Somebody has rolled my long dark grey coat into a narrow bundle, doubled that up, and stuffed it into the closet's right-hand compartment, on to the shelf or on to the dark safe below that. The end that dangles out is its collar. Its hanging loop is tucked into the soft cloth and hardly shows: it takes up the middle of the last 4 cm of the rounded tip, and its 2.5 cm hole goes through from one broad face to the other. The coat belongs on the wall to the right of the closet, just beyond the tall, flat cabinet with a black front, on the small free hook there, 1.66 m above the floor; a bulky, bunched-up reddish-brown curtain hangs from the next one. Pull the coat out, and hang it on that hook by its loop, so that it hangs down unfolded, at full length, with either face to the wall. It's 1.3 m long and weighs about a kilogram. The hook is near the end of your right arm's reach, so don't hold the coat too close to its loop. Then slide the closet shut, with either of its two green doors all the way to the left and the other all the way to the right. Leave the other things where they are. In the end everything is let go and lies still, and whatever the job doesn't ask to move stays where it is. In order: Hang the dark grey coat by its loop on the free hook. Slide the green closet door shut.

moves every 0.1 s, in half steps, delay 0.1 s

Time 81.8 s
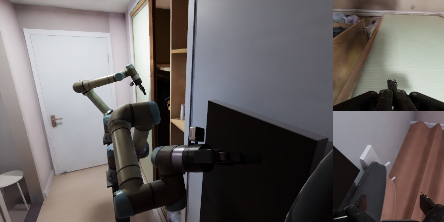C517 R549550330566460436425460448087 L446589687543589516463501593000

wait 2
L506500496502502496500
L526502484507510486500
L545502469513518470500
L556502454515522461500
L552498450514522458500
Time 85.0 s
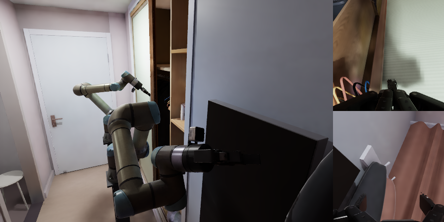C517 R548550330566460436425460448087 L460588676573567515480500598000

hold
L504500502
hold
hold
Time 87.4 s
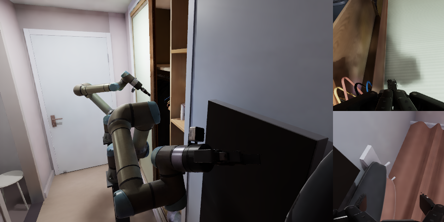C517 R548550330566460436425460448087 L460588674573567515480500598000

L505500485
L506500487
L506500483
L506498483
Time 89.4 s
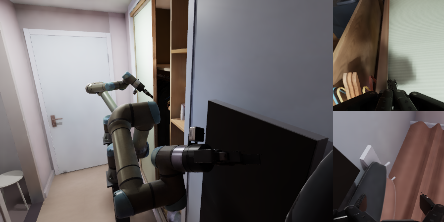C517 R548550330566460436425460448087 L468589651573567515480500598000

L511500474
L514500467
L514500467
L513498469
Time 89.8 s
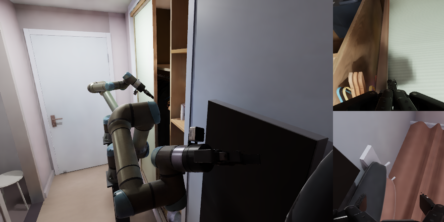C517 R548550330566460436425460448087 L470589647573567515480500598000

L512498468
L513498466
L512498468
L510498476
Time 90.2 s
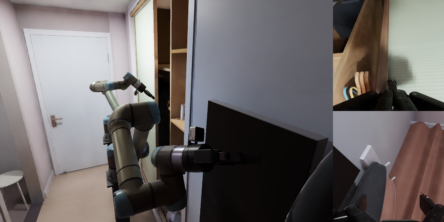C517 R548550330566460436425460448087 L472589641573567515480500598000

L509498478
L511498474
L514498467
L514498467
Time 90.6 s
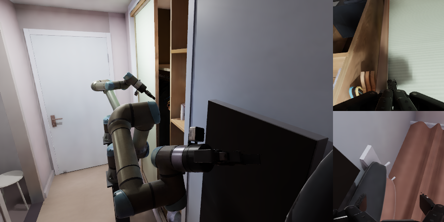C517 R548550330566460436425460448087 L474589637573567515480500598000

L513498469
L513498469
L513498469
L514498467
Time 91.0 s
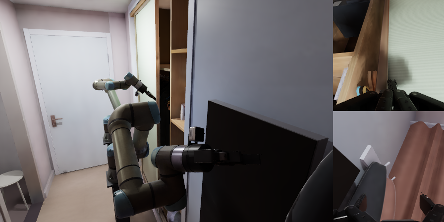C517 R548550330566460436425460448087 L476589631573567515480500598000

L510498476
L510498476
L510500476
L513500469
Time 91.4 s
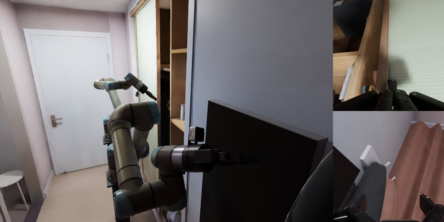C517 R548550330566460436425460448087 L478589627573567515480500598000

L513500469
L513498466
L513498466
L513498466
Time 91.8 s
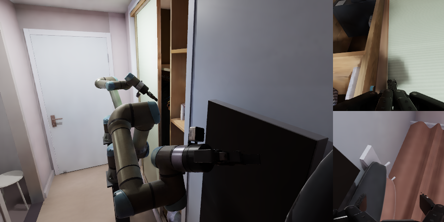C517 R548550330566460436425460448087 L480589621573567515480500598000

L513498469
L510498476
L510498476
L511498474
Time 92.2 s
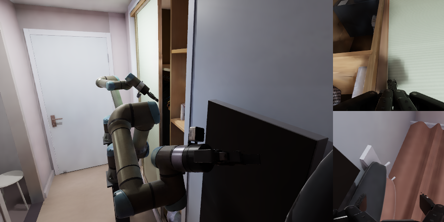C517 R548550330566460436425460448087 L482589616573567515480500598000

L514498467
L513498469
L513498469
L512498468
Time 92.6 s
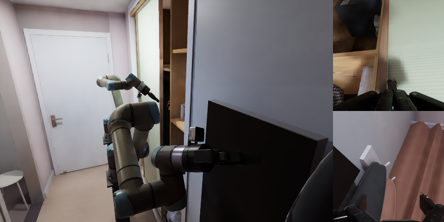C517 R548550330566460436425460448087 L484589611573567515480500598000

L513498466
L513498466
L510498476
L510498476
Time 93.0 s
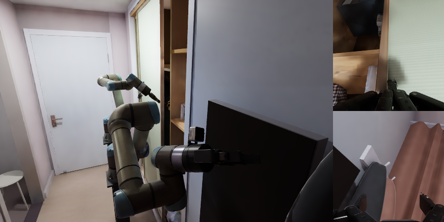C517 R548550330566460436425460448087 L486589605573567515480500598000

L510498476
L514498467
L514498467
L514498467
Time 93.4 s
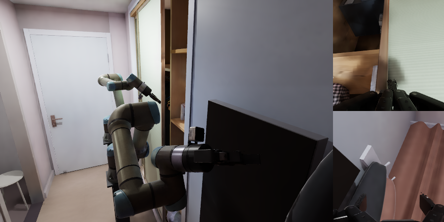C517 R548550330566460436425460448087 L488589601573567515480500598000

L513498469
L513498469
L513498469
L510498476
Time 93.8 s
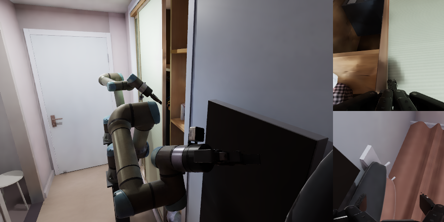C517 R548550330566460436425460448087 L490589595573567515480500598000

L510498476
L511498474
L513498466
L513498466
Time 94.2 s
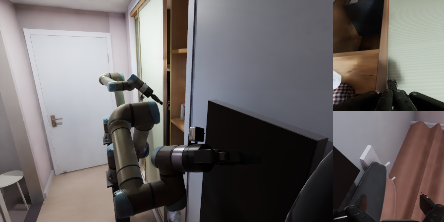C517 R548550330566460436425460448087 L492589591573567515480500598000

L513498466
L513498469
L513498469
L513498469
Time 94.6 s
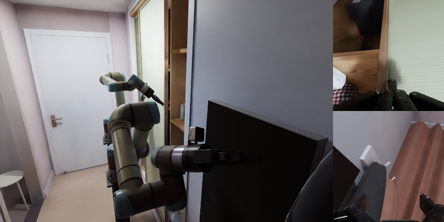C517 R548550330566460436425460448087 L494589585573567515480500598000

L510498476
L510498476
L511500474
L513500466
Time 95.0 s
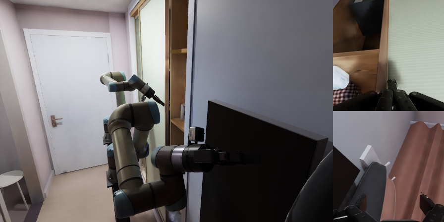C517 R548550330566460436425460448087 L496589581573567515480500598000

L513500466
L513498466
L513498469
L513498469
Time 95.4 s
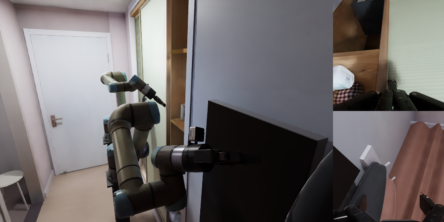C517 R548550330566460436425460448087 L498589575573567515480500598000

L513498469
L510498476
L510498476
L511500474
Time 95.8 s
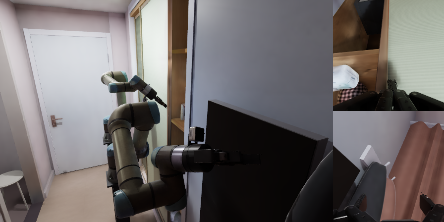C517 R548550330566460436425460448087 L500589570573567515480500598000

L513500466
L512500468
L512500468
L514500467
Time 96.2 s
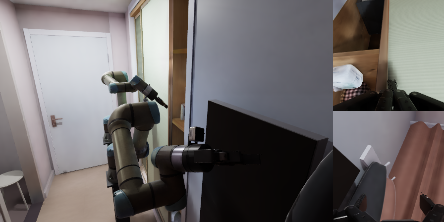C517 R548550330566460436425460448087 L502589565573567515480500598000

L514500467
L514500467
L512498468
L512498468
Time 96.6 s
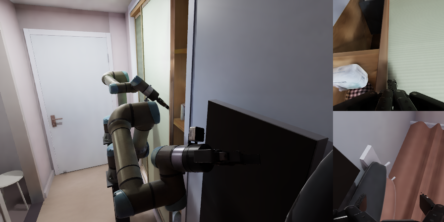C517 R548550330566460436425460448087 L505589560573567515480500598000

L512498468
L514500467
L514500467
L514500467
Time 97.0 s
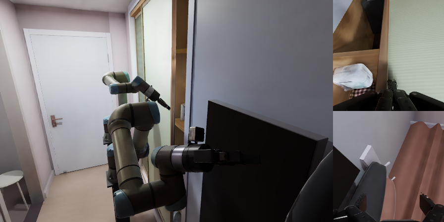C517 R548550330566460436425460448087 L507589554573567515480500598000

L512500468
L512500468
L512500468
L514500467
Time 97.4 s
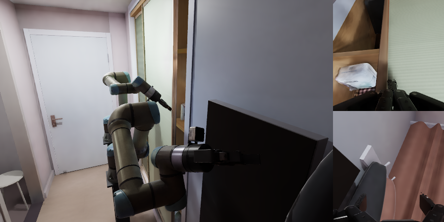C517 R548550330566460436425460448087 L509589548573567515480500598000

L514500467
L513500469
L512500468
L512500468
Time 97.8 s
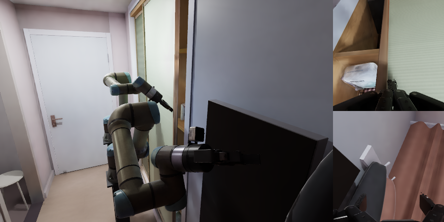C517 R548550330566460436425460448087 L511589543573567515480500598000

L513500466
L514500467
L514500467
L513500469
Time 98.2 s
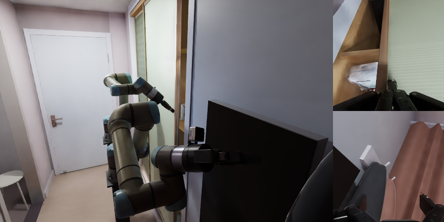C517 R548550330566460436425460448087 L513589537573567515480500598000

L512500468
L512500468
L513500466
L513500469
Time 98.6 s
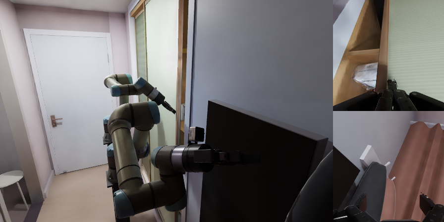C517 R548550330566460436425460448087 L516589532573567515480500598000

L514500467
L513500469
L514500467
L513500469
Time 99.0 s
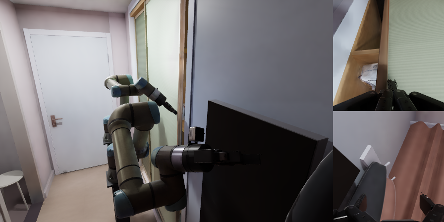C517 R548550330566460436425460448087 L518589526573567515480500598000

L512500468
L513500469
L512500468
L514500467
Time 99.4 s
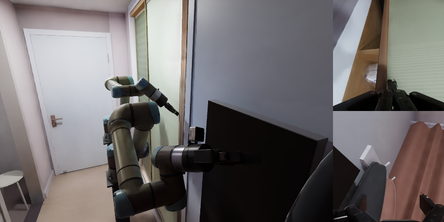C517 R548550330566460436425460448087 L520589520573567515480500598000

L513500469
L514500467
L512502468
L512502468
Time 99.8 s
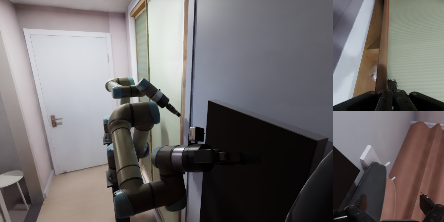C517 R548550330566460436425460448087 L522589515573567515480500598000

L513502470
L511502474
L509502478
L508502479
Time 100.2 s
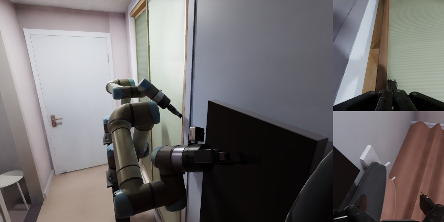C517 R548550330566460436425460448087 L524589510573567515480500598000

L507502481
L506502483
L505502485
L505502485
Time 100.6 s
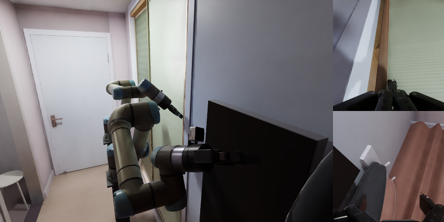C517 R548550330566460436425460448087 L525589507573567515480500598000

L505502485
L504502487
L504502487
L505502489
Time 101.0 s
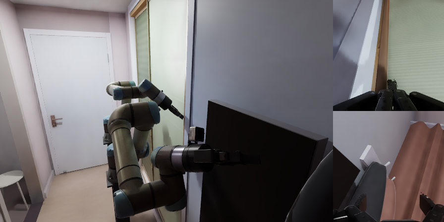C517 R548550330566460436425460448087 L526589505573567515480500598000

L505500489
L504500491
L504502493
L504502493
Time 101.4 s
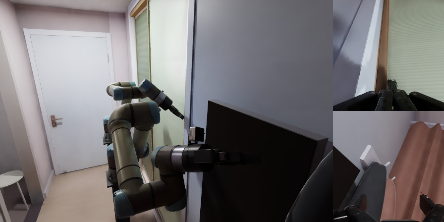C517 R548550330566460436425460448087 L527589503573567515480500598000

L503502495
L504502493
L503502495
L504502493
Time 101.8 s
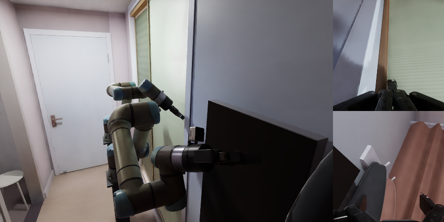C517 R548550330566460436425460448087 L527589502573567515480500598000

L503502495
L504502493
L504502493
L504502493
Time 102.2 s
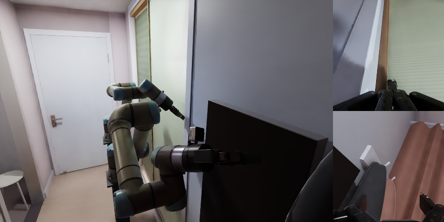C517 R548550330566460436425460448087 L527589501573567515480500598000

L504502493
L503502495
L502502496
hold
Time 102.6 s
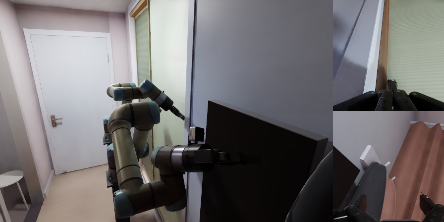C517 R548550330566460436425460448087 L528589501573567515480500598000

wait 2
L501500498
L502500496
L502500496
L502500496
L501500498
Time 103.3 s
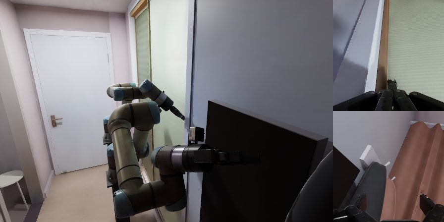C517 R548550330566460436425460448087 L528589500573567515480500598000

L502500496
hold
L502500496
L502500496
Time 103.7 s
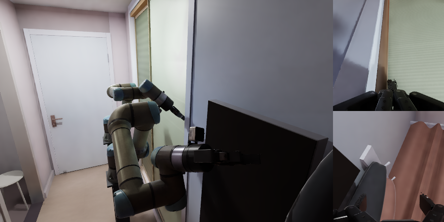C517 R548550330566460436425460448087 L528589500573567515480500598000

L502500496
L502500496
L501500498
L502500496
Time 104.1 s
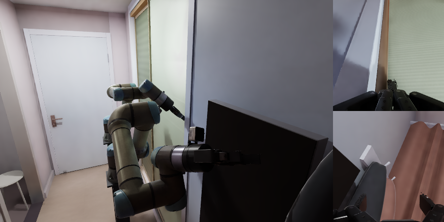C517 R548550330566460436425460448087 L528589499573567515480500598000

L502500496
L500500496
L500500496
hold
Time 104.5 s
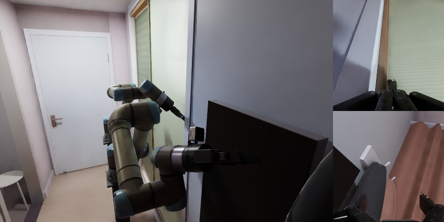C517 R548550330566460436425460448087 L528589499573567515480500598000

L502500496
hold
L502500496
L502500496
